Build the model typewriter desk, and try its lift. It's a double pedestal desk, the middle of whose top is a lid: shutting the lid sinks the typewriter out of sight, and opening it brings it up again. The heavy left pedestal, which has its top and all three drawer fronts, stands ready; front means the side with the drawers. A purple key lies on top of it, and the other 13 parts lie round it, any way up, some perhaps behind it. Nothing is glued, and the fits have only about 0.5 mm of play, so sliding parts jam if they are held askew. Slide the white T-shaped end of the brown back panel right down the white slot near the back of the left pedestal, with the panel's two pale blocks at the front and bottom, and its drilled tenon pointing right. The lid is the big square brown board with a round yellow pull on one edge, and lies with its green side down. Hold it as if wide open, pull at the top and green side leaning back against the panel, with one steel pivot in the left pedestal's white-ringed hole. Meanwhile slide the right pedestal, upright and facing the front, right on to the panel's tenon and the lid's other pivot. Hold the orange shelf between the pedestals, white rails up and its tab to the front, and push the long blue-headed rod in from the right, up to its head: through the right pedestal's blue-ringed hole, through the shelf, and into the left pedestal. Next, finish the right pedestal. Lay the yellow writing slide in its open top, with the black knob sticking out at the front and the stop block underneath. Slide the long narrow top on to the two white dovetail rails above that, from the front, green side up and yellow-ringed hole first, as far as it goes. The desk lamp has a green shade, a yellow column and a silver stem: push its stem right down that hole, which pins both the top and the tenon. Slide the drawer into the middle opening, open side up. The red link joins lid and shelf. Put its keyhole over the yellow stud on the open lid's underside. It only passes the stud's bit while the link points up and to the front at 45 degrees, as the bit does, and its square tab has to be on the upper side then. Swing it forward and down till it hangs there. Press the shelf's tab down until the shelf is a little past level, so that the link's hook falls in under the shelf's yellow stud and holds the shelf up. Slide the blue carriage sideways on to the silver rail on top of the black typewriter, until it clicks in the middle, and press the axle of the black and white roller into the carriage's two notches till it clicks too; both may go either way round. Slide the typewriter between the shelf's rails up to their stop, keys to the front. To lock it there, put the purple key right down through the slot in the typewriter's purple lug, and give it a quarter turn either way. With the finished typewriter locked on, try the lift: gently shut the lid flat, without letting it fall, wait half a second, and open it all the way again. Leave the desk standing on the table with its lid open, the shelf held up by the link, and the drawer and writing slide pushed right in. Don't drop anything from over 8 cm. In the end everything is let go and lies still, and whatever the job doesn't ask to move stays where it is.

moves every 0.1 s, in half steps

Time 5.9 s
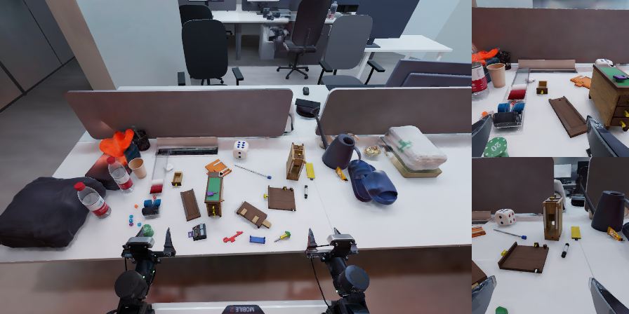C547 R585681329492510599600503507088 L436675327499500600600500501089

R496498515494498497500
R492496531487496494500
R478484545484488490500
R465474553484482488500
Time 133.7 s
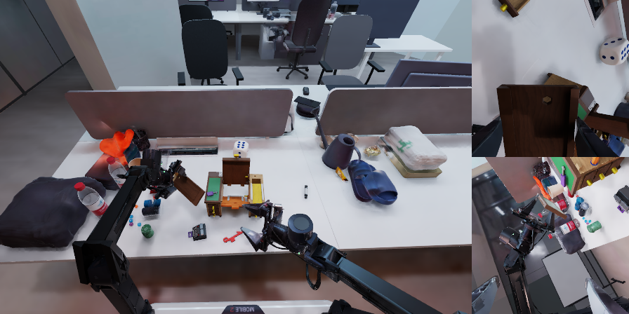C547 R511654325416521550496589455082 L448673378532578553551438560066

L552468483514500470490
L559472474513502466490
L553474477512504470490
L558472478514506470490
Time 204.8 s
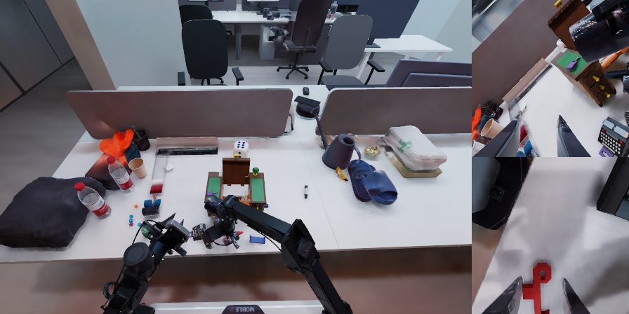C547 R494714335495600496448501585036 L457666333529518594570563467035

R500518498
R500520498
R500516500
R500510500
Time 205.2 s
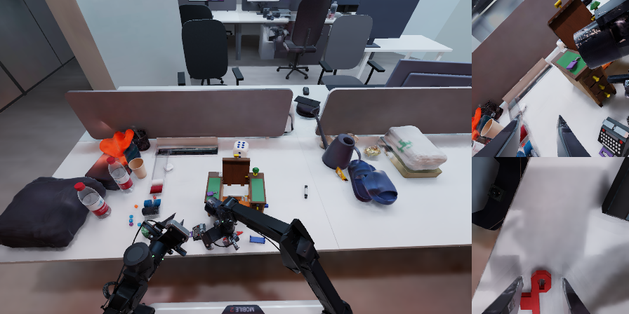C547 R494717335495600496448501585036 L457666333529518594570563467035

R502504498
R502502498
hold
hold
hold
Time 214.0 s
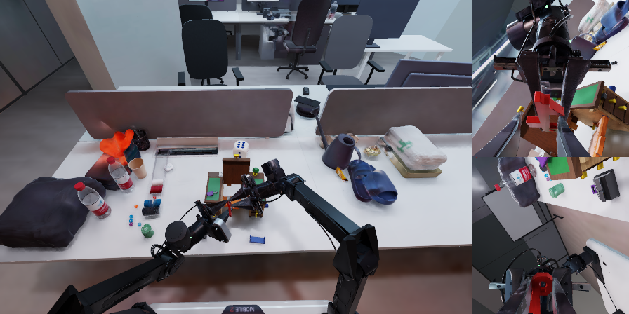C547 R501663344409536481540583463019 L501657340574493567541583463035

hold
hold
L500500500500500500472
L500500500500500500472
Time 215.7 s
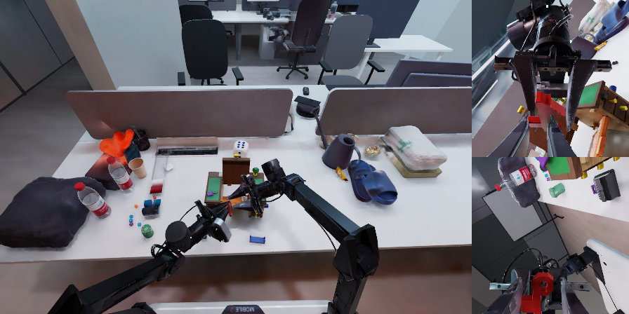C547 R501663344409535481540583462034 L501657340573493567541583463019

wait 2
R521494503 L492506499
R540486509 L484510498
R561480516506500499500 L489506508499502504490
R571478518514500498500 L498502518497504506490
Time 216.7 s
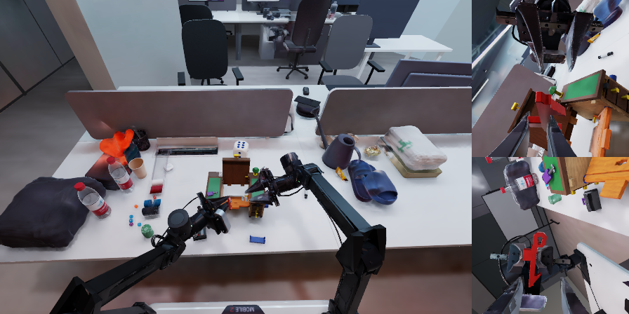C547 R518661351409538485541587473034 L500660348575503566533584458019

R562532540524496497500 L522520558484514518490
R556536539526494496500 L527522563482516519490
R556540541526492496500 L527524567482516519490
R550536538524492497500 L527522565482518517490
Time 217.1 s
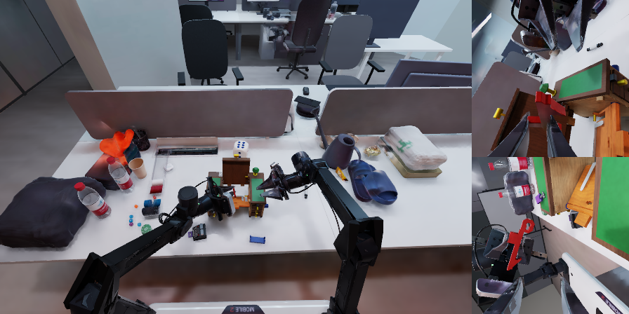C547 R529666359409541489542590489034 L505663361579518559521582447019

R545536534520492497500 L527524565480520515490
R543536530518492498500 L527524563480522515490
R529526518512494496500 L517518536485516510490
R520520511508496497500 L517518532485516508490
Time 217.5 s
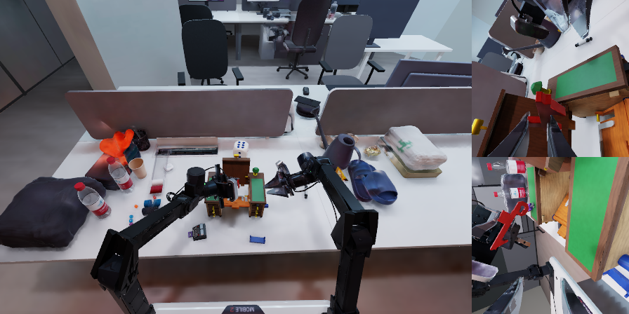C547 R535671364410542490543590500034 L509667372583529548509577437019

R513514508506496497500 L521514537487518506490
R516518512504496497500 L520516542484516504490
R515516508 L513516524486512504490
R510512503 L510512517490510501490
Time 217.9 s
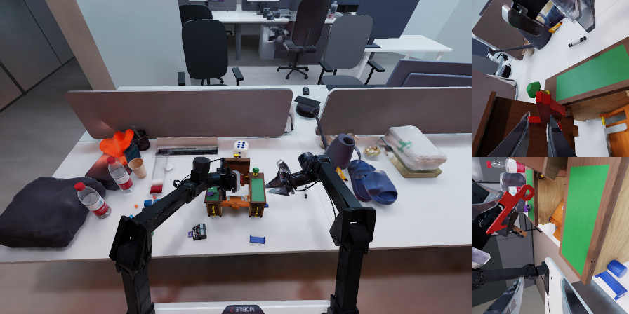C547 R537672366410543490543590503034 L512670380585535540502572431019

R506508499 L510510517494510501490
R504506499 L508510517494508501490
R504506499 L508508511496508501490
R504508499 L505506507498506498490
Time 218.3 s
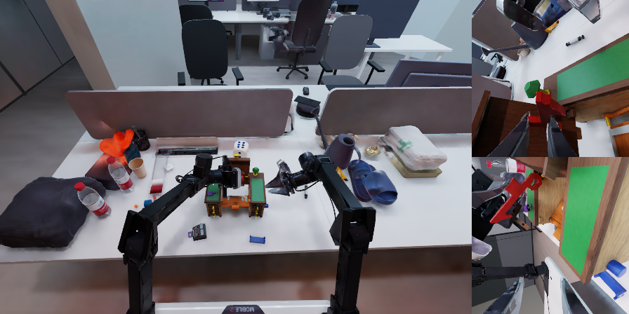C547 R537672366410543490543590504034 L513672383586537536500571429019

R504508497 L503506506
R504506499 L503504508
R502504500 L503500510
L503498508
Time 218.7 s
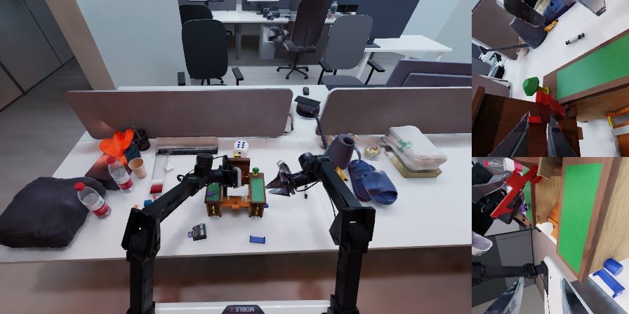C547 R538673366411543489543590503034 L513674385586537536499570429019

L502496502
L502494498
L502494498
L502494498
L502494498
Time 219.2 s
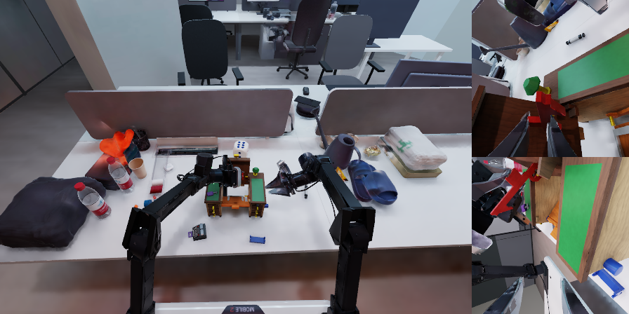C547 R538673366411544489544590503034 L513674385586537535499570429019

L502496498
hold
hold
hold
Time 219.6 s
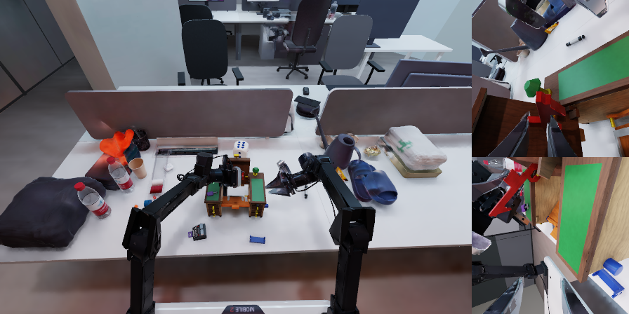C547 R538673366411544489544590503034 L513673385587536535499571429019

hold
L506502501
L510504503498498502490
L515506504
L510504503
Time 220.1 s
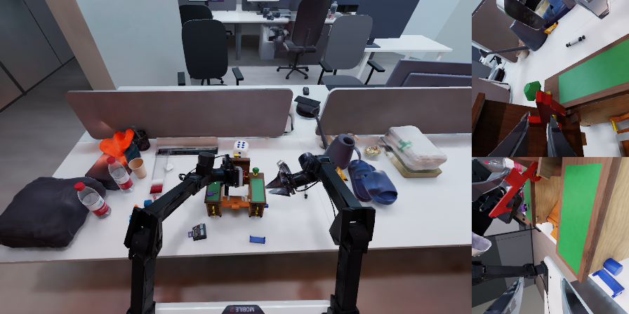C547 R538673366411544489544590503034 L515674386587536534498571429019

L502504502
hold
hold
hold
L504502501
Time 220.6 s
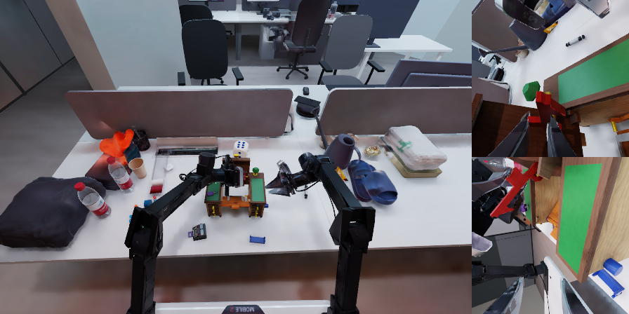C547 R538673366411544489544590503034 L515674386586537535499570429019

L510500501
L516500500
L516502500
L516502500
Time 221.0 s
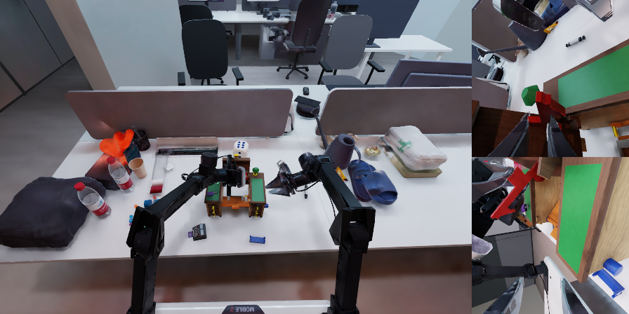C547 R538673366411544489544590503034 L517674386586537535499570429019

L514500500
L510500501
L506502501
hold
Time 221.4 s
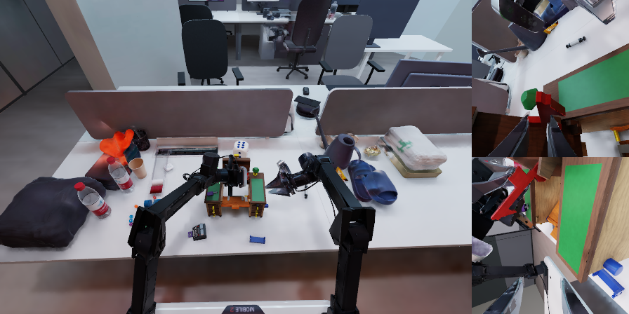C547 R538673366411544489544590503034 L518674386586537535499570429019

hold
L502502498506500499490
L502502498512498500490
L501504496522498501490
L501504494530498500490
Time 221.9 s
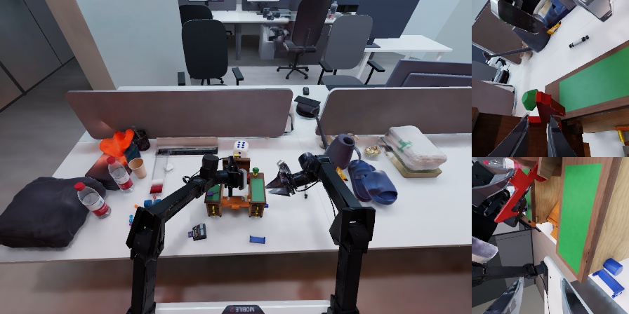C547 R538673366411544489544590503034 L518674385586533538500576435019

L501506492536500501490
L501506492538500501490
L501506492538498501490
L501506492538498501490
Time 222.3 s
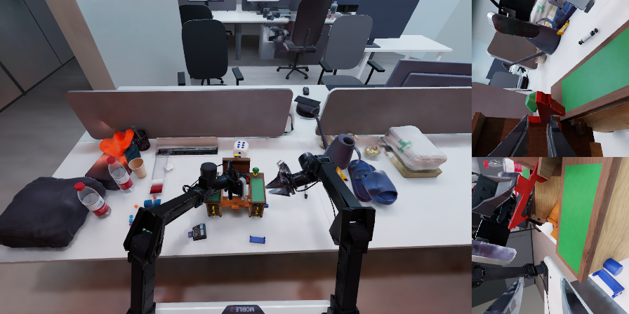C547 R538673366411544489544590503034 L518675384587523545500589454019

L501508494535498501490
L501506494533498502490
L501506496524498501490
L502504498518498502490
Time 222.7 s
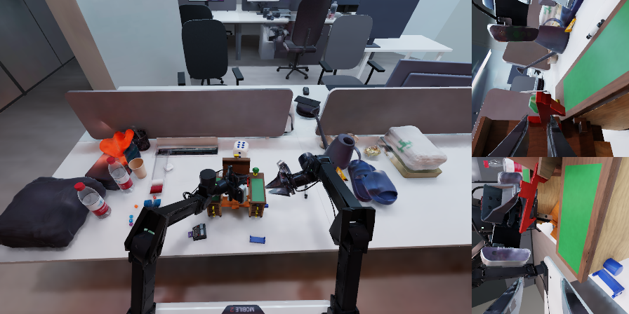C547 R538673366411544489544590503034 L518676383586515548500595469019

L502502500510498501490
hold
hold
hold
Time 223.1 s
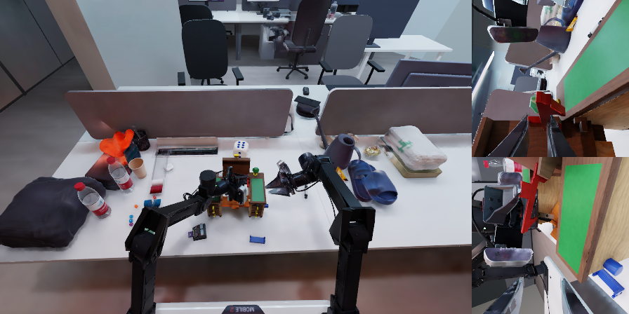C547 R538673366411544489544590503034 L518677383586514549500596473019

hold
hold
hold
hold
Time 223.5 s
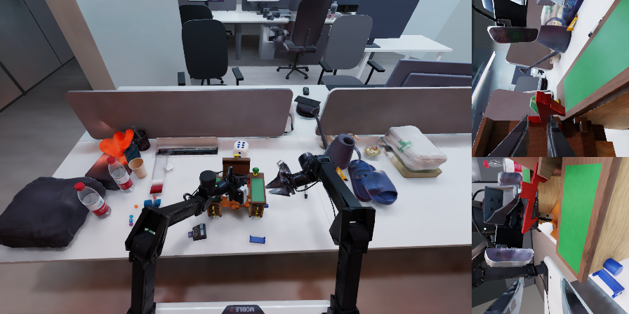C547 R538673366411544489544590503034 L519677383586514549500596473019

L500502500500500500540
L500502500500500500540
L498500500500500500536
L496498501500500500516
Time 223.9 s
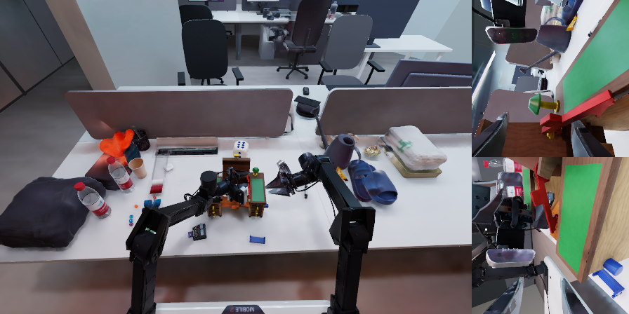C547 R538673366411544489544590503034 L519677383586514550500596474062

L496498501500502500505
hold
hold
hold
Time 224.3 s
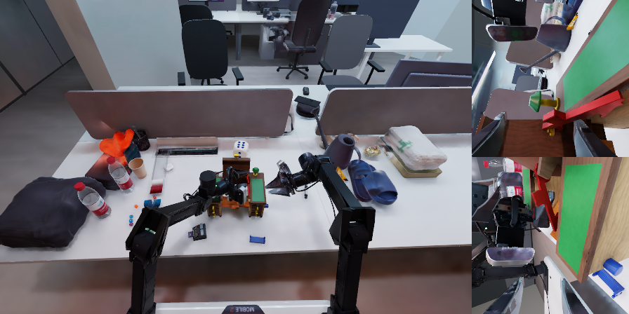C547 R538673366411544489544590503034 L518677383586514550500596474064

L494498497498494500500
L485496494496488501500
L479488495496480499500
L479478495498476498500
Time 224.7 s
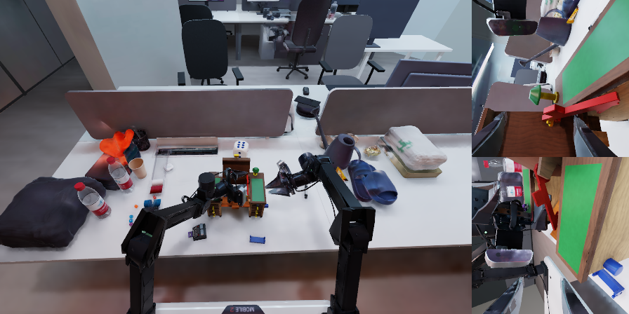C547 R538673366411544489544590503034 L516677382583515554501596472064

L483462496500478498500
L485446496502480498500
L485434496500486498500
L485430496498492498500
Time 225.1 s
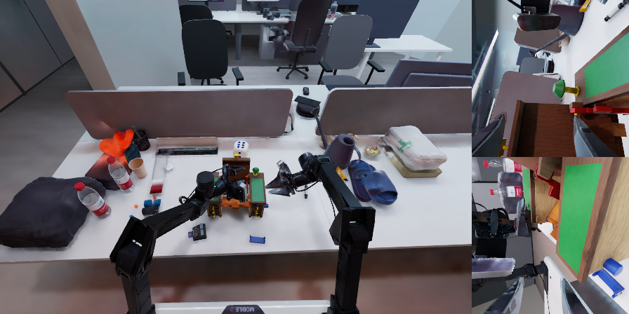C547 R538673366411544489544590503034 L514668381576514563504596474064

R494502499501498494500 L479436491486500498500
R490504497500498486500 L470446484475506497500
R477504495498496474496 L454470476463510495500
R473508492497496466500 L444490471459510494500
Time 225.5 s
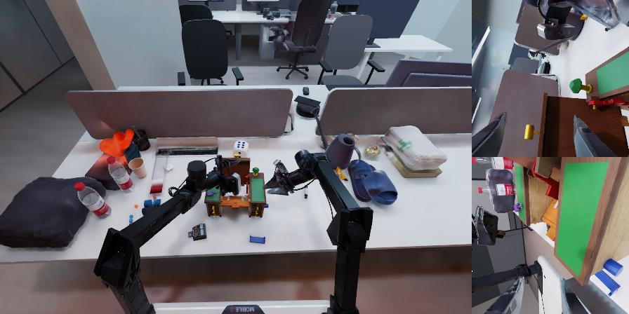C547 R536673366414551488550586504033 L509656379578519560505593463064

R466510489497498460492 L439506470456508490500
R466512489496498458494 L441512470456506488500
R466514490498500458488 L444516471456506486500
R468516488500502458491 L442522474456504486500
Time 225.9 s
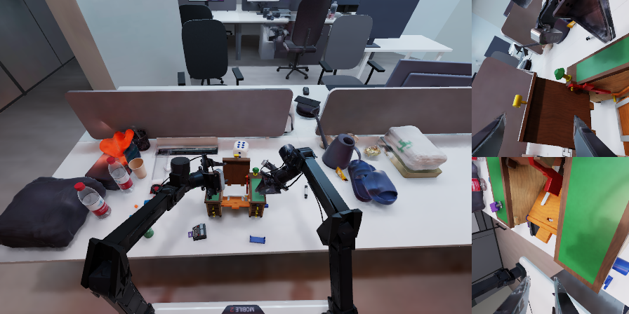C547 R527675363432572486572569506020 L495657374581529550511578438064

R468516490504504457490 L444526473455504484500
R466514490508504458494 L446526473457504484500
R467518492512506458493 L448526473459502481500
R467518492515508460495 L448524473459502479500
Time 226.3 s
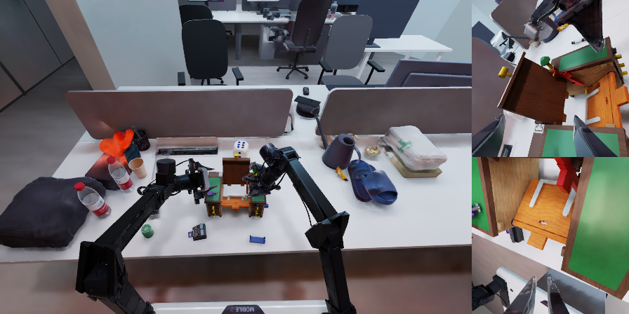C547 R519677361453588491587548510009 L484661371585532543518559421064

R467518494517510461495 L450524475459502479500
R469518496519512463500 L452524476461500477500
R469522498523514464495 L452530476460500475500
R470522502528514466500 L453532478460500475500
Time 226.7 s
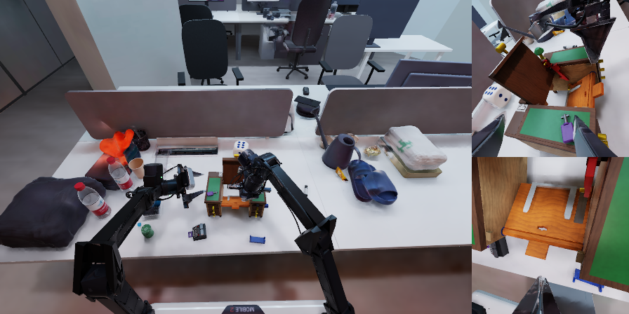C547 R512680359474596504596526510000 L474665367588529537526537411064

R473522506528514470500 L457530480462500475500
R479520507525514476500 L465526481467500478500
R485518508522514481500 L472520484473502479500
R491516509520512485500 L478516487479502483500
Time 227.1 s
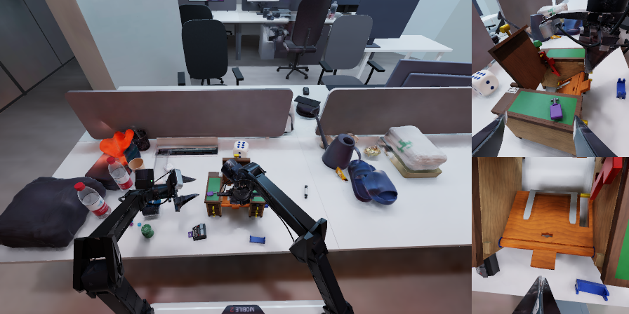C547 R507684357488598518599511507000 L467669365591524534530518406064

R495514509518510487500 L482514488482502484500
R497508508515510492500 L486512490484500488500
R497498510515508494500 L488510489486500488500
R499496510516508496500 L491510491486502490500
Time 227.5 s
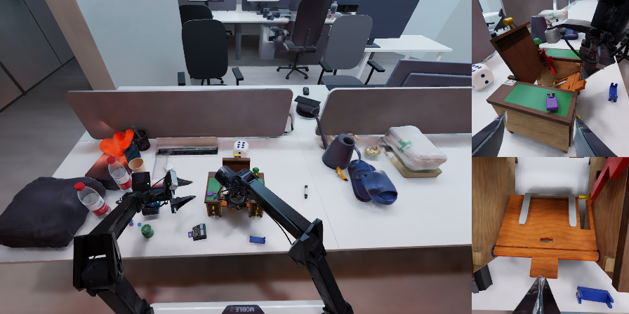C547 R506688357495597524600504504000 L464670364592521533532509406064

R499498508515508494500 L489508491488502489500
R499498508516508496500 L489508491488502489500
R501496508514506496500 L493504493491502491500
R503492510510504499500 L497504494493502493500
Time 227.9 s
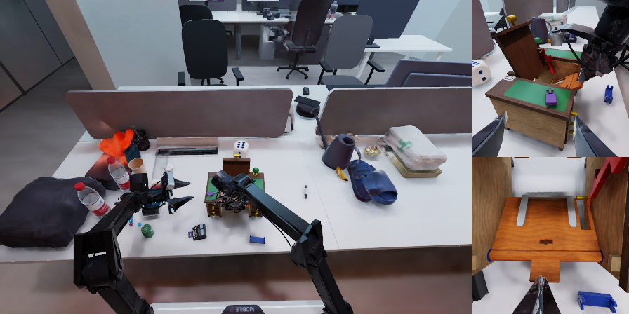C547 R505690357499596529600501501000 L462671364593518532532503405064

R503486510508502499500 L501502494495502495500
R505486507506502499500 L501502496
R505488507 L501502496
R505488507 L501500496
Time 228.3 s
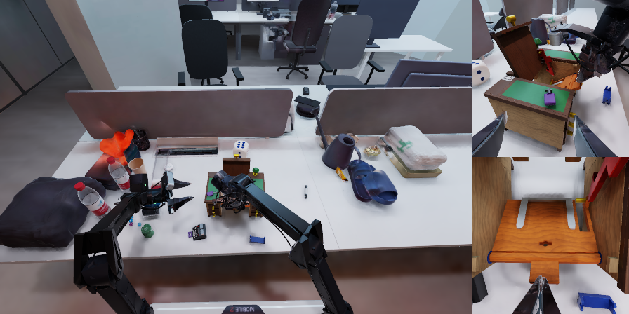C547 R505689358499595530600501501000 L462671363593518532532502405064

R503490506
R503492504
R502496502
hold
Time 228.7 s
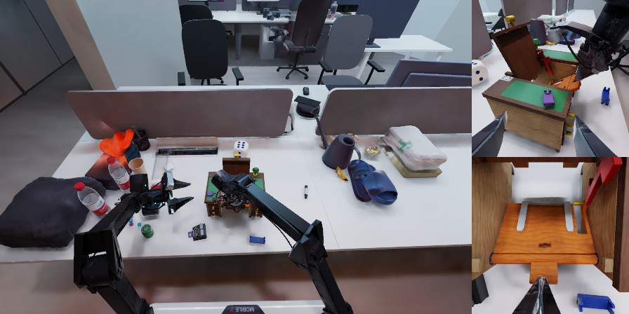C547 R505688358499595532600501500000 L462671363593517531532501405064

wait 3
R500506500
R500512500500502502500
R498516500
R496516503
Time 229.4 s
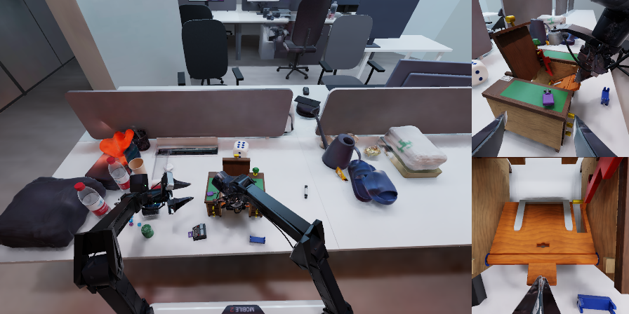C547 R506690358499595532600501500000 L462671363593517531532501405064

R498514498
R497514494
R497512492
R497516490
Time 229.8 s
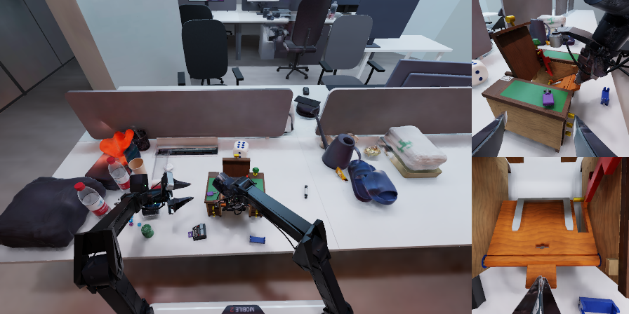C547 R506691357499594533600502499000 L462671363593517531532501405064

R496520488
R497522490
R495522493
R495522495
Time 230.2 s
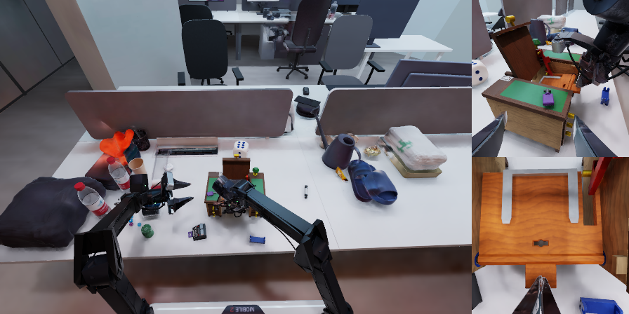C547 R506693356499595533600501499000 L462671363593517531532501405064

R495516497
R495512497
R496508499
R496508499
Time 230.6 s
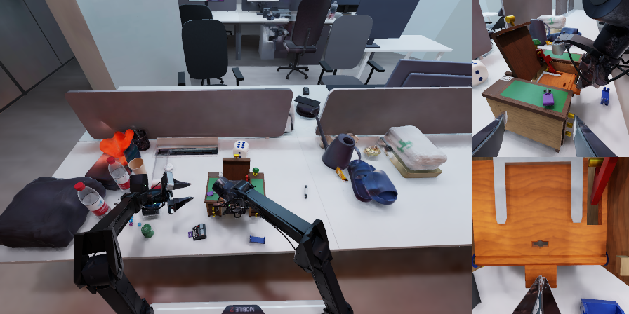C547 R506694356499595533600501499000 L462671363593517531532501405064

R496508499
R496508499
R495508497
R497508496
R497506496
R498504498
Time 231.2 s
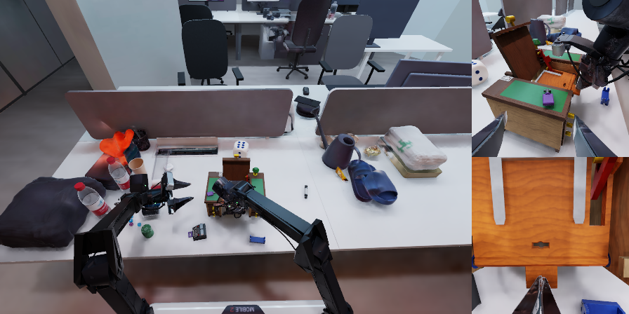C547 R506695356499594533600502499000 L462671363593517531532501405064

R498504498
R500502498
R500502498
hold
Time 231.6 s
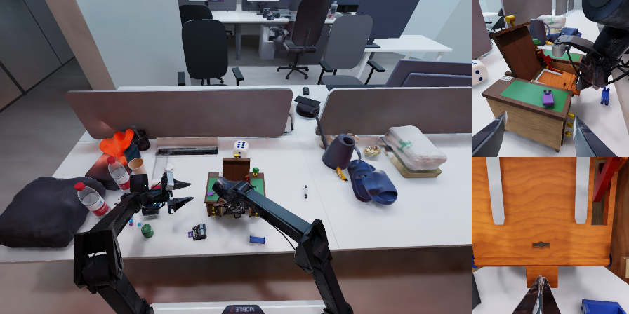C547 R506695356499595532600502499000 L462671363593517531532501405064

hold
R500496500
R500494500
R500490500
R500490500
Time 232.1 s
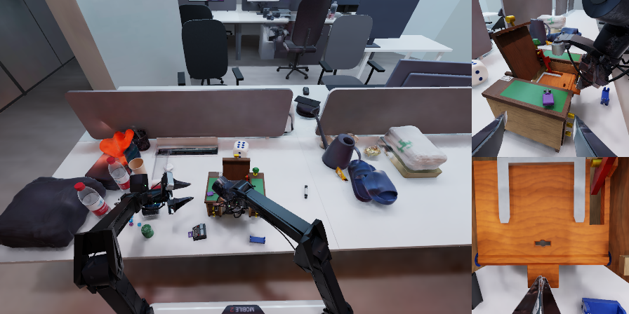C547 R505694356498595532600502499000 L462671363593517531532501405064

R502474500498498500500
R504458501
R516452498494486501500
R527458494490474501500
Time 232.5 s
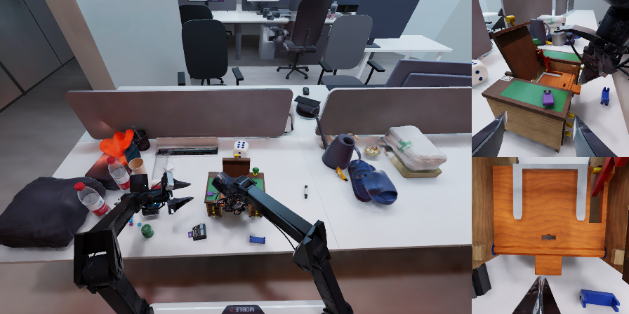C547 R505689355495596528600503505000 L462671363593517531532501405064

R543466486487464506514
R548462485489462510507
R550472481492460513507
R550482479494460515500
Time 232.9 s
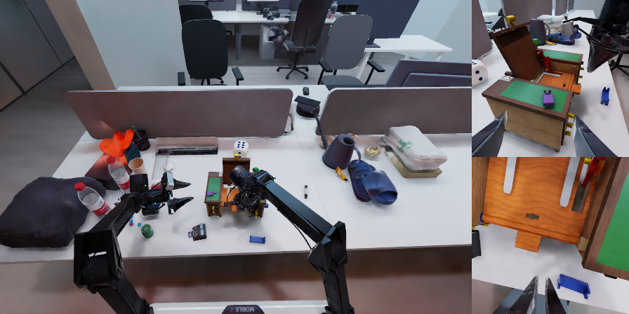C547 R515685352485597516596511526008 L462671363593517531532501405064

R552486479497460519509
R552488481499460520507
R552492481503460522510
R550496479505460524507
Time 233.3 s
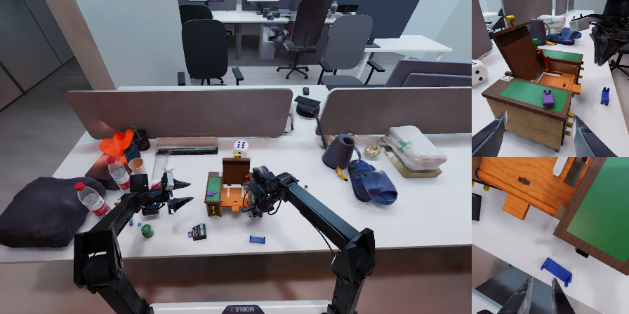C547 R524685347472596508587521544018 L462671363593517531532501405064

R549500477510462527510
R549504477514462528507
R548506479518464528510
R544508480520466530507
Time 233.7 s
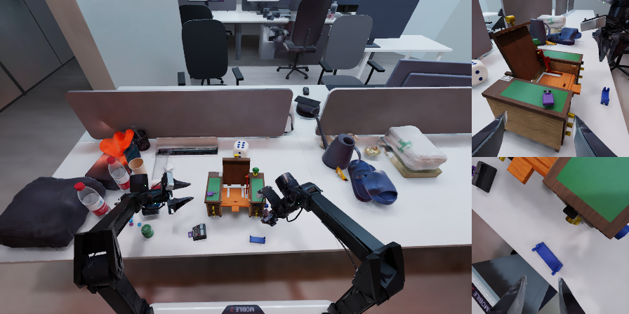C547 R536688342454589504569533564031 L462671363593517531532501405064

R540514480524468529509
R538518481526470529505
R532522482530472528500
R528524484532474528500
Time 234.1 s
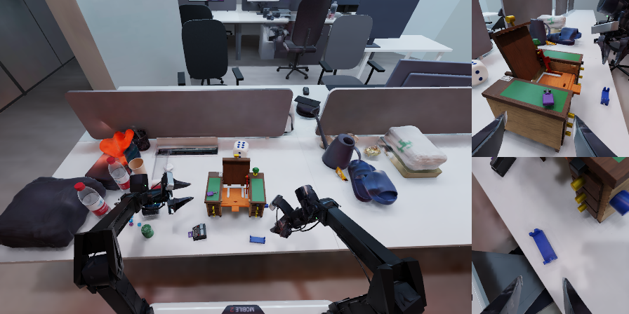C547 R544694337439579506552533579038 L462671363593517531532501405064

R518528487534474528500
R511530490536474525500
R499530492536472523500
R492528497536472523500
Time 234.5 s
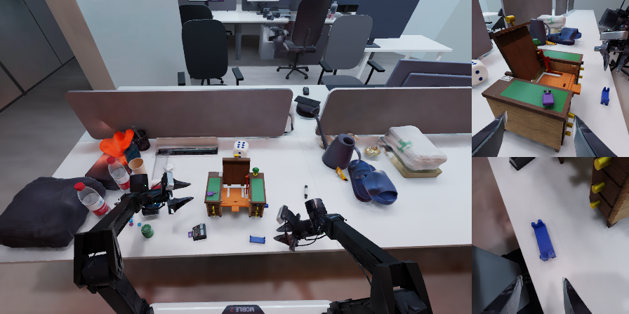C547 R546701333427568510535524591038 L462671363593517531532501405064

R490514501525480517500
R488514504522482515500
R486512504522482515500
R488516500520484513500
